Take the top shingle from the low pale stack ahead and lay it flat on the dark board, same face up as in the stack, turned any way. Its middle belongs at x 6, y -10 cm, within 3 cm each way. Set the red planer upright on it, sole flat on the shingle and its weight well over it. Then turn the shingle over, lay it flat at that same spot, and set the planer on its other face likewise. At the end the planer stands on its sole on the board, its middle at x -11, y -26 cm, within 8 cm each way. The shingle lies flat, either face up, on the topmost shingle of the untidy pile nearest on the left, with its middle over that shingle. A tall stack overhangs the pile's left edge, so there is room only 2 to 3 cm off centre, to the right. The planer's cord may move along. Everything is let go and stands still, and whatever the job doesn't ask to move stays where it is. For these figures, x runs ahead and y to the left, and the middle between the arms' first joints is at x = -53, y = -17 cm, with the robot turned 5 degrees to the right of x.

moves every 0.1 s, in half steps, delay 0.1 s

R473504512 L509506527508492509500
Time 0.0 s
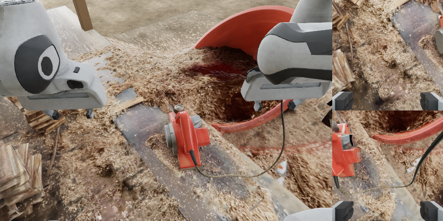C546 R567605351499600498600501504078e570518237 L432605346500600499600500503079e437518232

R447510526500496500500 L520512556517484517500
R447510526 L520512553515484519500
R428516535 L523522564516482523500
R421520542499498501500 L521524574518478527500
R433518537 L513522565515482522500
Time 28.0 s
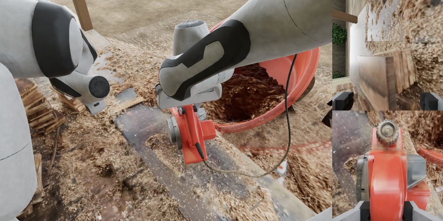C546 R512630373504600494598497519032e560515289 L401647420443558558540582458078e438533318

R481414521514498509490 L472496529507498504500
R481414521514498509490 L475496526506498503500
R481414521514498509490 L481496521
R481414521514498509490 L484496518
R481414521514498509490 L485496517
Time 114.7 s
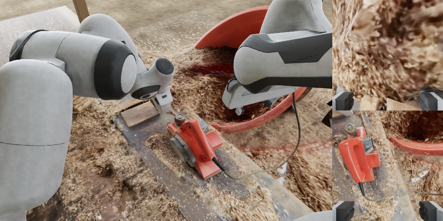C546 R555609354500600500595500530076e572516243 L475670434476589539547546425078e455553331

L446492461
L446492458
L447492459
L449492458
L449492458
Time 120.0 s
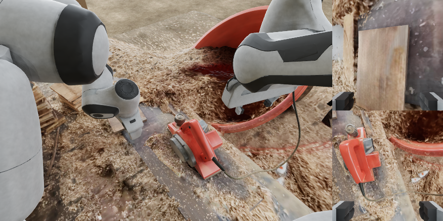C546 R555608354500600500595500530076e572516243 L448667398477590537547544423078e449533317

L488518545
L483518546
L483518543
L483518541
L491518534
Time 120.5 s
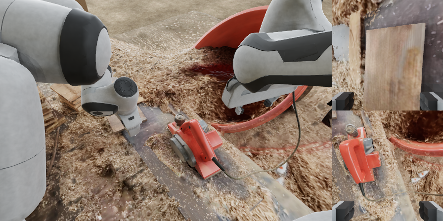C546 R555608354500600500595500530076e572516243 L446667402476589538547545424078e449535319

L497518528
L501514501
L503508480
L484508466
L464506457
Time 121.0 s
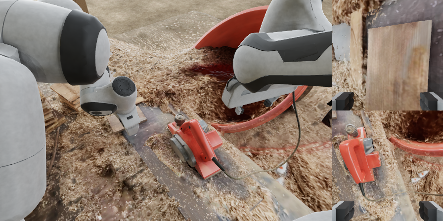C546 R555608354500600500595500530076e572516243 L445668402477590538547545424078e448536320

L453508456
L450508462
L468516475
L486524488
L499528501
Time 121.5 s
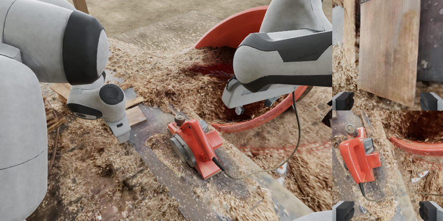C546 R555608354500600500595500530076e572516243 L437669395477590537547544423078e448535319

L504532510
L501530521
L496528531
L492524538
L488522545
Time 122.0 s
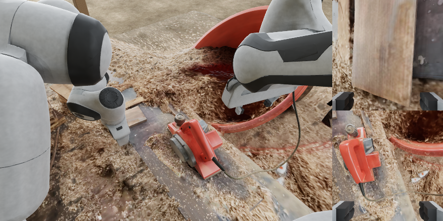C546 R555608354500600500595500530076e572516243 L436672394477590537547544423078e448537321

L482520548
L479518550
L482518542
L485518534
L491512525
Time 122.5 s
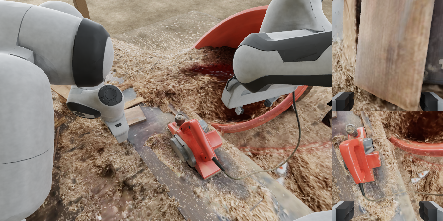C546 R555608354500600500595500530076e572516243 L434672398476590538547544424078e448539322

L494506520
L494498520
L494488520
L494478520
L492468521
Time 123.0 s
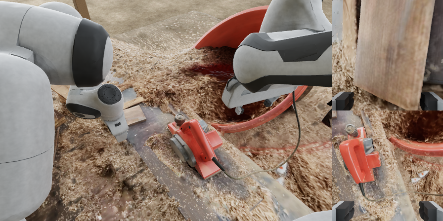C546 R555608354500600500595500530076e572516243 L434672399477590537547544423078e447539323

L491458522
L488452522504500502500
L489450527508498506500
L492448532511498509500
L499454540511498512500
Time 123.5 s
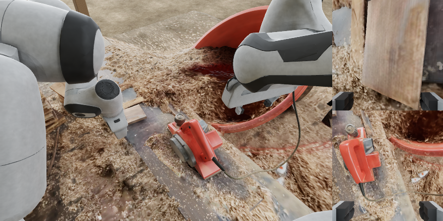C546 R555608354500600500595500530076e572516243 L435667399479590538547543423078e446536320

L503458544511498512500
L503462541514496514500
L501464538518496516500
L498464532526496522500
L499466523532496522500
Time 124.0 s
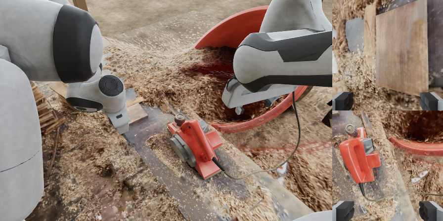C546 R555608354500600500595500530076e572516243 L437661402476587544545550426078e447533317

L504476518526496519500
L505484517518498513500
L501490518510498507500
L493494515507498504500
L490496515504498504500
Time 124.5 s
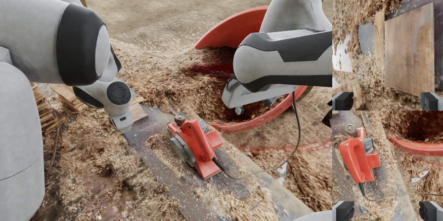C546 R555608354500600500595500530076e572516243 L438658403470580552541560432078e450531314

L491496517504498504500
L495496515
L500498511
L501502507
L503504503
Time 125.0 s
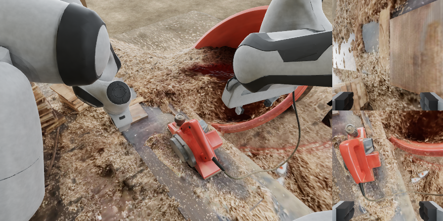C546 R555608354500600500595500530076e572516243 L437657405468578554541563433078e450531314

L503506500
L503506500
L503506500
L500506500
L497504500
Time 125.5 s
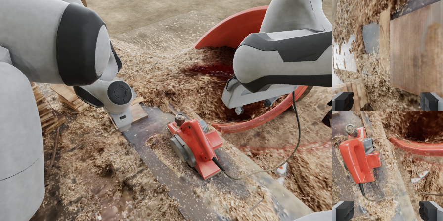C546 R555608354500600500595500530076e572516243 L437657405468578554540563433078e450531314

L497504500
L497502500
hold
hold
hold
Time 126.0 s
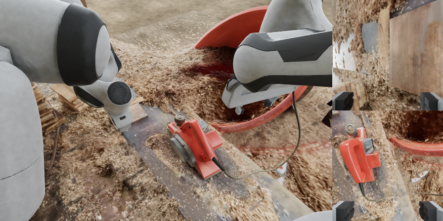C546 R555608354500600500595500530076e572516243 L437658405468578553541562434078e450532314

hold
L521502525496502498500
L539504546494500497500
L541506549493502496500
L550510558492504494500
